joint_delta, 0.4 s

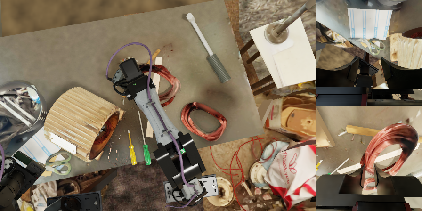R joints 20 118 87 -48 -1 -35, 387 -109 47, 18 8 -98, 81 -58 10, 26. L joints 25 55 50 -65 -6 -14, 151 309 145, 27 24 -93, 65 -76 0, 73. Camera 219 -134 923, 14 -1 -99, -14 -99 0

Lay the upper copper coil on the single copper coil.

R500511500504508499526 L500500500500500500501
